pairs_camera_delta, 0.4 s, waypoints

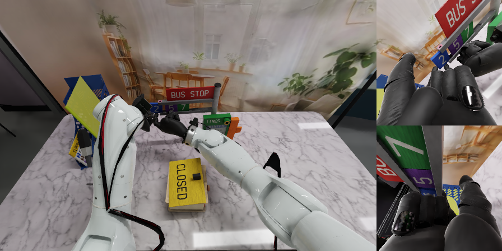R -101 -50 712, -41 -34 85, 82 27 51, 54, tips 4 -104 205, 11 -173 203, -3 -121 122, 12 -123 89, 27 -118 103. L -154 -83 638, 8 -76 64, 11 64 76, 59, tips -30 98 222, -30 168 205, -22 118 121, -8 119 114, 8 117 107. Camera 704, 0 -68 -73

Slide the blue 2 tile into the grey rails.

R: position x=+1 y=+0 z=+0 rotation rx=-0.1 ry=+0.1 rz=+0.1 grip=+3 thumb thumb_x=+0 thumb_y=+0 thumb_z=+0 index index_x=+0 index_y=+0 index_z=+0 | L: position x=-7 y=+1 z=+4 rotation rx=-0.3 ry=-0.1 rz=-0.1 grip=+2 thumb thumb_x=+1 thumb_y=+0 thumb_z=+0 index index_x=+0 index_y=-1 index_z=+0 middle middle_x=+0 middle_y=+0 middle_z=+0
